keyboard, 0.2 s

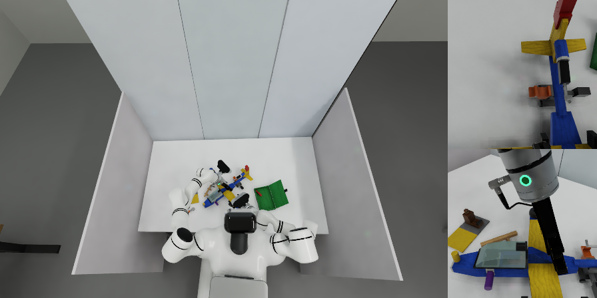R 38 1392 378, -37 77 52, 81 -1 59, 61. L 0 1454 482, 38 92 7, 57 -18 -80, 55. Camera 1522, -2 89 46, 100 2 0

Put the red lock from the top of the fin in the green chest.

L> d2 f1 w1
